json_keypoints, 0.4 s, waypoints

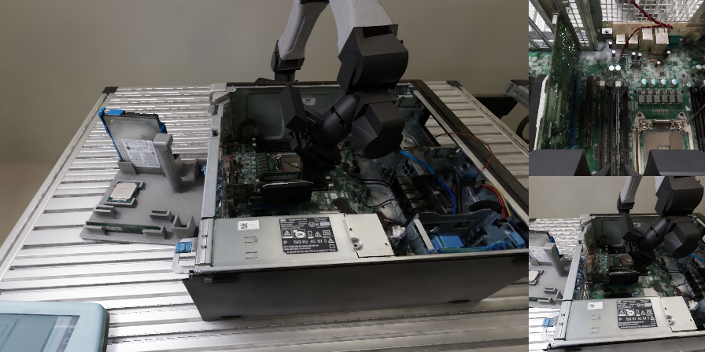R 355 181 50, 24 -51 -83, -89 -45 2, 15. Camera 747 245 451, -64 -26 -73, -39 92 2
{"arm": {"points": [326.5, 242.4, 149.1, 370.5, 189.0, 49.5, 339.4, 173.4, 50.2]}}

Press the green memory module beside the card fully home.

{"arm": {"points": [331.4, 229.7, 175.0, 360.6, 205.8, 59.7, 329.7, 189.8, 60.5]}}
